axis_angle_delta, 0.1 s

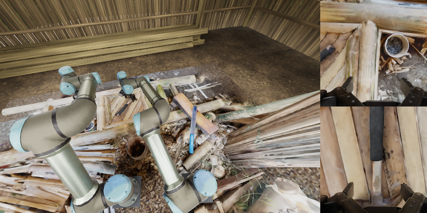R 757 275 134, 6 1 -100, 54 84 4, 87. L 605 564 280, -1 -1 -100, -28 96 0, 87. Camera -83 -4 1030, 63 -1 -77, -5 -100 -2

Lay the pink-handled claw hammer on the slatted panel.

right position: 0.0 0.1 1.7; rotation: 0.07 -0.95 -0.29 0.2; gripper: 8.8
left position: 0.0 0.0 0.0; rotation: 0.85 -0.50 -0.13 0.1; gripper: 8.8
